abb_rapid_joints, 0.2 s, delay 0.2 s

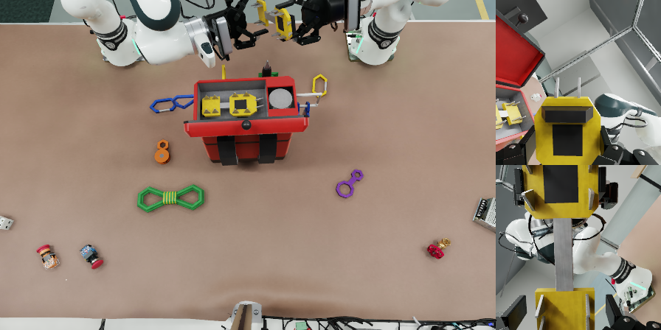R joints 98 -7 -45 -137 106 115 -78, 190 60 410, -39 92 -2, 47 18 -87, 89. L joints -30 -44 -22 -159 -146 141 77, 293 96 473, 39 -92 0, -47 -19 86, 71. Camera 863 31 1039, -33 -2 -94, -1 100 -2
T_ROB_R: MoveAbsJ [97.9,-7.1,-45.4,-137.1,106.4,115.2,-77.6], vmax, fine, tool0;
T_ROB_R: g_MoveTo 89.2;
T_ROB_L: MoveAbsJ [-30.3,-44.0,-22.4,-159.1,-146.4,141.3,76.7], vmax, fine, tool0;
T_ROB_L: g_MoveTo 70.6;

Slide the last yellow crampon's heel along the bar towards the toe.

T_ROB_R: MoveAbsJ [97.9,-7.6,-45.4,-137.4,106.2,115.4,-77.7], vmax, fine, tool0;
T_ROB_R: g_MoveTo 89.6;
T_ROB_L: MoveAbsJ [-30.4,-44.0,-22.4,-159.1,-146.4,141.3,76.7], vmax, fine, tool0;
T_ROB_L: g_MoveTo 30.5;
